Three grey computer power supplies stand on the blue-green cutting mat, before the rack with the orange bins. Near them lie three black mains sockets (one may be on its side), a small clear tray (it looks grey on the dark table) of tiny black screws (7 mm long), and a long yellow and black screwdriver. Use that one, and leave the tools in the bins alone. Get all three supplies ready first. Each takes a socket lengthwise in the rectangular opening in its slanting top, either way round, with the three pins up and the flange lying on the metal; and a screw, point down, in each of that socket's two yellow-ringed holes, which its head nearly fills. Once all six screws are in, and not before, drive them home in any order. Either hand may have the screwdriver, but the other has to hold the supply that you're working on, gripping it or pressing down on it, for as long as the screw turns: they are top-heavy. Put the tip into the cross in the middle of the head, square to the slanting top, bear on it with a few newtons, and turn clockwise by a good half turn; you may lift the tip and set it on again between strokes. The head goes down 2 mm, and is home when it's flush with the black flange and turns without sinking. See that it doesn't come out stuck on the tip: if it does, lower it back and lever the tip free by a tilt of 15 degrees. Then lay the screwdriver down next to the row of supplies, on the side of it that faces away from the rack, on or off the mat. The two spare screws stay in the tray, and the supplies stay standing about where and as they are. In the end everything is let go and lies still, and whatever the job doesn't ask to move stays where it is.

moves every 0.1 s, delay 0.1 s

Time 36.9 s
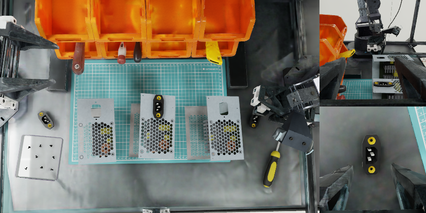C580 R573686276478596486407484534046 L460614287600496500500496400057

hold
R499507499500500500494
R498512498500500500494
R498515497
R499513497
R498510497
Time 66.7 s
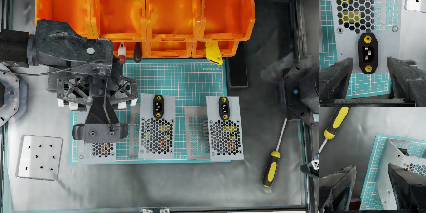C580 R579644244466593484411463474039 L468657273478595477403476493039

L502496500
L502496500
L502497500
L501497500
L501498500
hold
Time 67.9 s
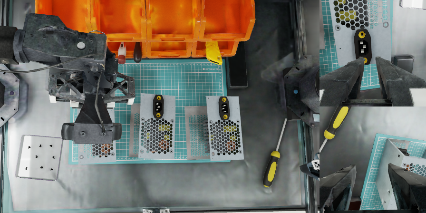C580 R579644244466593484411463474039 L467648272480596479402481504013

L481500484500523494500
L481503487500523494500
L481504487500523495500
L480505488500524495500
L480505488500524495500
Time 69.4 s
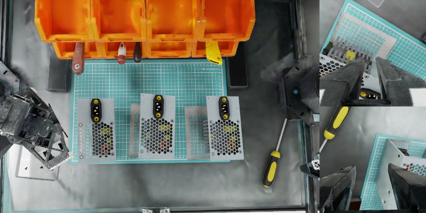C580 R579644244466593484411463474039 L446653258492600494452501588013

L486528485501524497500
L486531485502524497500
L486536483502524498500
L486539481502523498500
L489530488502516500500
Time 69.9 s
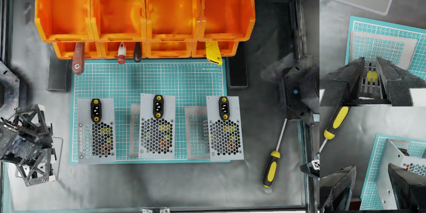C580 R579644244466593484411463474039 L441664250498600496485503599013

L488532488502514500500
L487537487502516500500
L486537486502516500500
L483538486502517500500
L482538489502516500500
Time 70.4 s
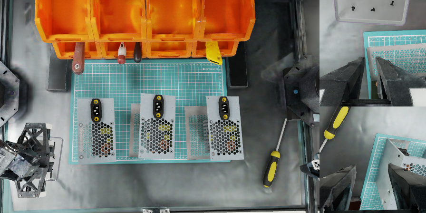C580 R579644244466593484411463474039 L438674244501600496504504600013

L482537490502516500500
L486527495502511501500
L487523497502509501500
L486522499503509501500
L485521498503509501500
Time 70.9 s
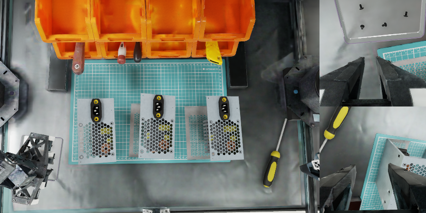C580 R579644244466593484411463474039 L434685239503600495521504598013

L486520499503508501500
L488518502503507501500
L489516502502507501500
L490515503502506502500
L490515502502506502500
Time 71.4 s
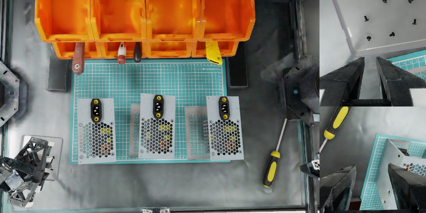C580 R579644244466593484411463474039 L431689237504600495529504596013

L489515502503506502500
L490513503503504501500
L491511504503503502500
L493509505503502502500
L493508505503502502500
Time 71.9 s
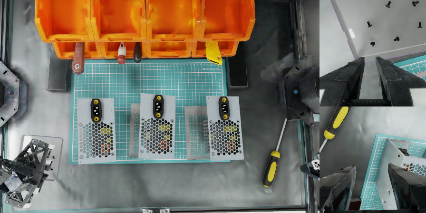C580 R579644244466593484411463474039 L430691236504600495532503595013

L493508505503502502500
L494508505502502502500
L495506504
L497503503
L498502501
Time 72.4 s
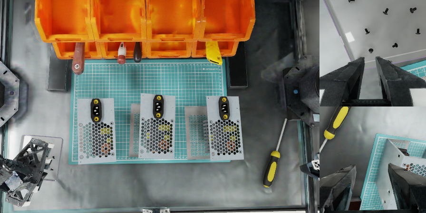C580 R579644244466593484411463474039 L429693237503600497533502594013

hold
hold
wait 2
L500505501
L500510500
L501511500
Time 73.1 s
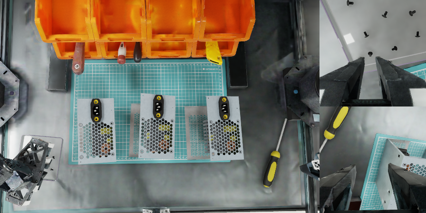C580 R579644244466593484411463474039 L428694237502600497534502594013

L501510500
L500509500
L500508501
L500508501
L501507500
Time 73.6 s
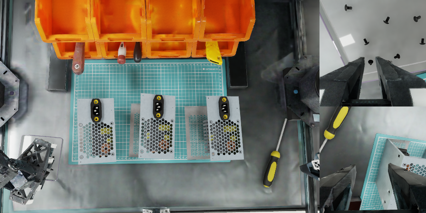C580 R579644244466593484411463474039 L428699237502600497534502594013

L501505500
L501502500
hold
hold
hold
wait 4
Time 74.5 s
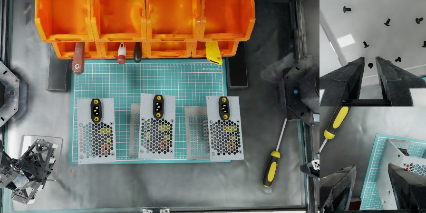C580 R579644244466593484411463474039 L428700237502600497534502594013

hold
L500500501500500500493
L500500501500501500493
hold
hold
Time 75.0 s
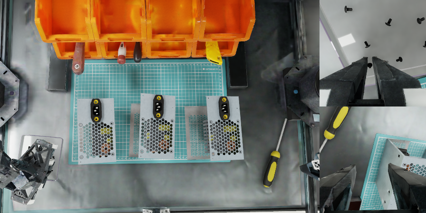C580 R579644244466593484411463474039 L428700237502600496534503594005

hold
hold
L501480501499498500507
L503460501497496500500
L507449502492490499500
L510448502488485499500
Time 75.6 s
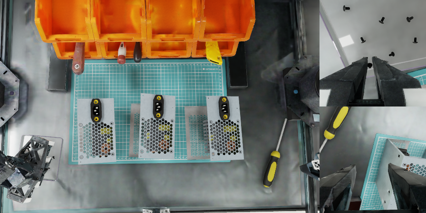C580 R579644244466593484411463474039 L428691239502600495530504595005

L511453503485482498500
L511456504484482498500
L509458504483482498500
L507459505483483498500
L507461503483483498500
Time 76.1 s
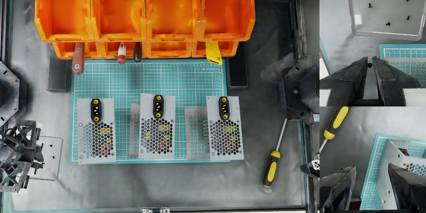C580 R579644244466593484411463474039 L432674242507597476506523597005

L508463500483484497500
L511464496482484497500
L514463493482485496500
L519462490482485496500
L523460487481485495500
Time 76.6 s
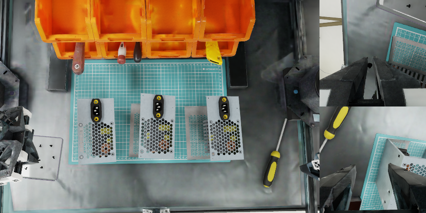C580 R579644244466593484411463474039 L436658243520587455485548587005

L529458484480484494500
L533456483480484494500
L537456482480484494500
L539457482480484495500
L543459482480484495500
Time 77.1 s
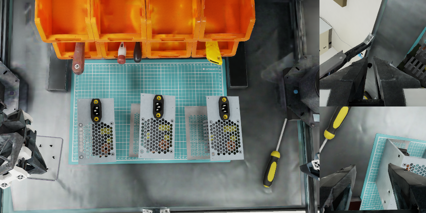C580 R579644244466593484411463474039 L447644238536573442474568569005

L546460483480483496500
L548460484480483497500
L548462485480483497500
L549463488480483497500
L549463490480483497500
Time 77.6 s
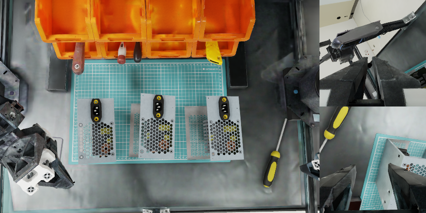C580 R579644244466593484411463474039 L467630233555553436464585539005

L547464494481483498500
L545466496481483498500
L533473497486487499500
L533473499486487498500
L537471500484486498500
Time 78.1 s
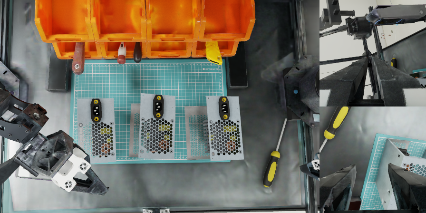C580 R579644244466593484411463474039 L482621232568540439459590514005

L530475500487489498500
L532475503486488499500
L536474504483485499500
L528477504487488499500
L529477506486488499500
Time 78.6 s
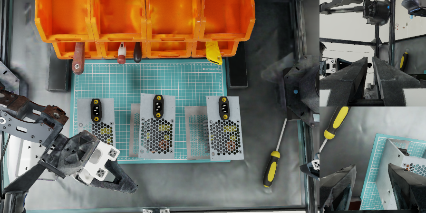C580 R579644244466593484411463474039 L495616234578531446459591491005

L533476508484486498500
L539476512482483499500
L540476514482482499500
L539479516482481499500
L537481517483481499500
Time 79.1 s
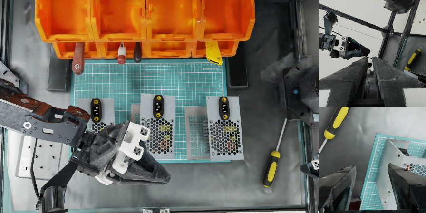C580 R579644244466593484411463474039 L510611240590521461463584461005

L535483518483482499500
L534484520483481500500
L532487521482481501500
L530490521481481502500
L528493521481481502500
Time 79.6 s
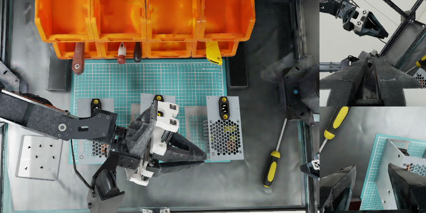C580 R579644244466593484411463474039 L524612249597518482475572436005

L527494522482481501500
L524495522482481501500
L523498522483482501500
L520500522484482501500
L519502523484481501500
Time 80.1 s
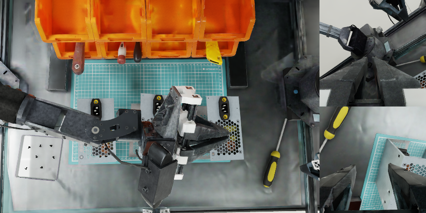C580 R579644244466593484411463474039 L533617258597522503489556418005

L517504521484481501500
L515506520485481502500
L513507519485482502500
L511509519485482502500
L509511518485481502500
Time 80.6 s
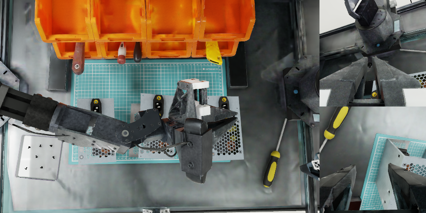C580 R579644244466593484411463474039 L539628268591533524510538408005

L507512517485481502500
L505514514486481503500
L504516513486482503500
L502516511486482503500
L501515510487483503500
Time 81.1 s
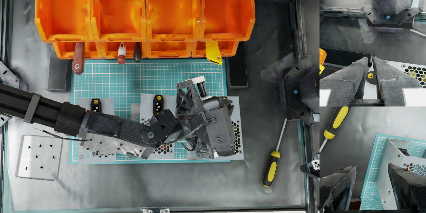C580 R579644244466593484411463474039 L541642276578548540533523409005

L501505506491488501500
L501501503494492499500
L500499500495494498500
L500498499496496498500
L500496499497497497500
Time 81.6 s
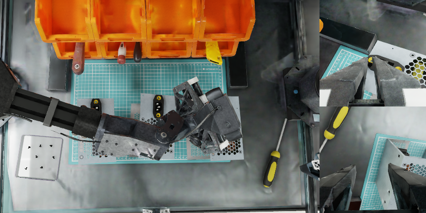C580 R579644244466593484411463474039 L539653279567558547547516413005

L501495499498497497500
L500495499498498498500
L500496499499498498500
L500494499498498497500
L500495499498498498500
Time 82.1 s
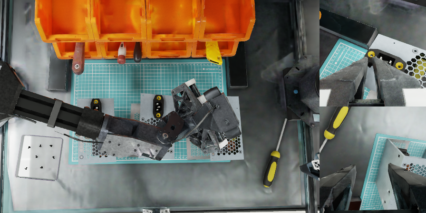C580 R579644244466593484411463474039 L538657279565560547550514414005

L501493498499498497500
L502491498499499497500
L502488498499500497500
L502486498500500497500
L502486498500500497500
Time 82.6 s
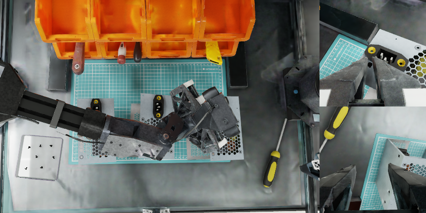C580 R579644244466593484411463474039 L538659279564560548551514415005

L502486498500500497500
L503487497500500497500
L503487498499500497500
L502489498
L501491498
L500493499
L500493499
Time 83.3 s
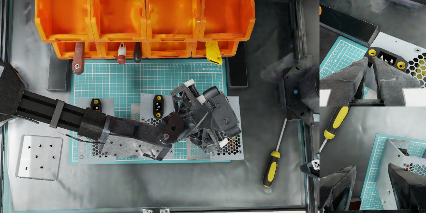C580 R579644244466593484411463474039 L538657279564560548551513415005

L500494499
L500496499
L500499499
hold
hold
